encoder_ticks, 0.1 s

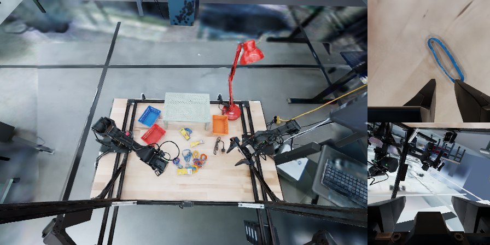R joints 24 5 0 4 -14 -19, -127 -249 197, -59 81 -2, -76 -56 -32, 79. L joints -27 97 62 -55 0 -67, -142 210 72, 0 1 -100, -79 -61 -1, 18. Camera -307 26 1043, 43 0 -90, 1 -100 0
2316,2109,2052,2095,1884,1830,79,1737,3149,2749,1426,2049,1283,18

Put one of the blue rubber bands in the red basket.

2316,2109,2052,2095,1884,1830,79,1738,3153,2739,1440,2049,1203,13
